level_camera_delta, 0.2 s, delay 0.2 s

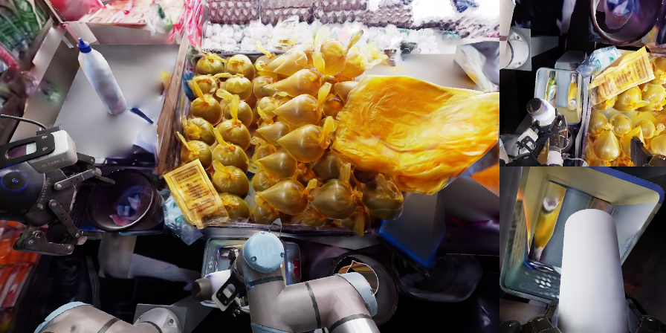R -72 751 -59, -27 93 -25, 31 -15 -94, 72. L -267 384 84, 34 94 1, -4 0 100, 87. Camera 821, -4 92 38, 100 4 0

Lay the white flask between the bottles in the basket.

R505553517498508480459 L500500500500500500501
